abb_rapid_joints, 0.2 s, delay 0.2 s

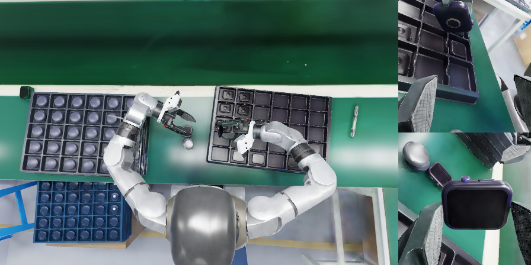R joints -55 -71 70 4 21 -47 25, 247 -47 131, 10 93 -35, 69 19 70, 46. L joints -66 54 -53 25 -56 28 -91, 254 58 151, -37 -88 -30, -84 18 51, 55. Camera 141 -2 838, 13 5 -99, 2 -100 -4
T_ROB_R: MoveAbsJ [-54.7,-71.2,69.9,4.3,20.5,-47.0,25.3], vmax, fine, tool0;
T_ROB_R: g_MoveTo 46.3;
T_ROB_L: MoveAbsJ [-65.7,54.3,-52.7,24.5,-55.5,27.7,-91.2], vmax, fine, tool0;
T_ROB_L: g_MoveTo 54.8;

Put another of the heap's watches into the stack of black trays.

T_ROB_R: MoveAbsJ [-69.4,-72.9,72.7,-0.6,7.3,-38.4,47.7], vmax, fine, tool0;
T_ROB_R: g_MoveTo 35.8;
T_ROB_L: MoveAbsJ [-76.6,56.1,-65.4,13.6,-38.2,12.5,-89.9], vmax, fine, tool0;
T_ROB_L: g_MoveTo 55.2;
